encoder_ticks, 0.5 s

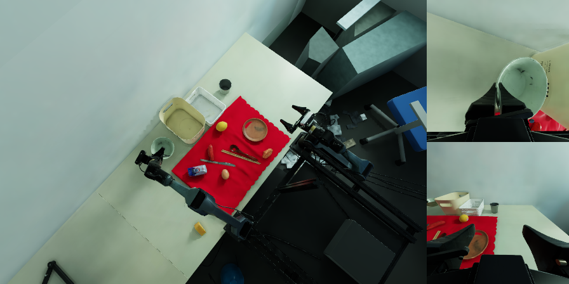R joints 2 1 0 -5 17 5, 178 -306 194, 98 -1 -19, -1 -100 -1, 100. L joints 9 146 -132 -21 64 4, 582 315 98, 39 -27 -88, 12 -93 34, 4. Camera 195 311 1376, 16 -20 -97, -77 -64 1
2066,2058,2049,1992,2236,2101,100,2154,3706,542,1804,2777,2090,4

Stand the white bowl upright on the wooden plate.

2066,2058,2049,1992,2236,2101,100,2150,3646,550,1802,2791,2081,0
